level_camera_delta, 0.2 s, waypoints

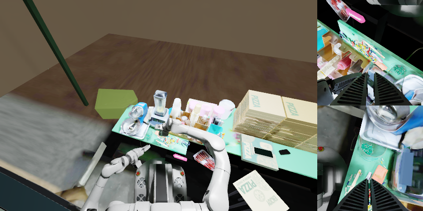R 20 1105 665, -27 92 28, 9 -27 96, 4. L -83 1087 529, 54 52 67, -78 61 16, 14. Camera 1247, 1 73 68, 100 -1 0

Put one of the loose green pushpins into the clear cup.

R460472520508499511496 L500500500500500500501
